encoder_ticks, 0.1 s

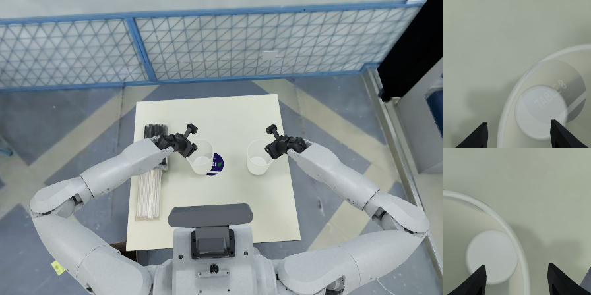R joints -48 -69 71 108 -79 -42 -6, 565 -262 165, 42 34 -84, 56 -83 -6, 49. L joints 67 53 -90 -104 82 42 -8, 586 101 168, 33 -43 -84, -72 -69 7, 49. Camera 29 -25 1386, 41 -1 -91, -5 -100 -1
1502,1259,2851,3276,1155,1567,1985,49,2807,2648,1025,865,2980,2527,1962,49

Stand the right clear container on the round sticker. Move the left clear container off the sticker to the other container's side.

1501,1261,2854,3271,1159,1571,1988,50,2823,2644,999,869,2983,2517,1961,50
